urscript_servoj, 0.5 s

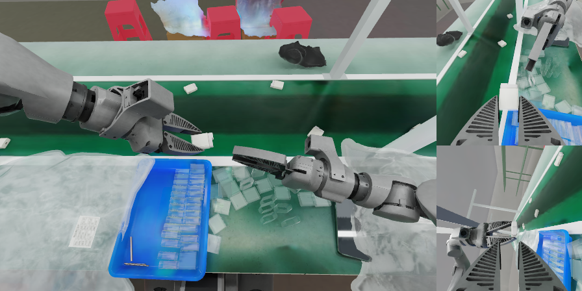R joints -58 -54 -31 -72 105 -64 45, 530 -97 196, 28 96 2, 17 -3 -99, 36. L joints -10 55 94 -108 -57 40 -35, 570 9 193, 24 -59 -78, -97 -18 -16, 41. Camera 317 -57 585, 52 2 -85, 2 -100 -2
servoj([-1.0125, -0.9444, -0.5370, -1.2601, 1.8411, -1.1115, 0.7875]) # right
rq_move(178) # right
servoj([-0.1741, 0.9598, 1.6366, -1.8871, -0.9912, 0.6999, -0.6128]) # left
rq_move(168) # left

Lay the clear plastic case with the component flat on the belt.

servoj([-0.9901, -1.0258, -0.6025, -1.2660, 1.8599, -1.0934, 0.8564]) # right
rq_move(176) # right
servoj([-0.0663, 0.7412, 1.5094, -1.6736, -1.2002, 0.9059, -0.3167]) # left
rq_move(178) # left
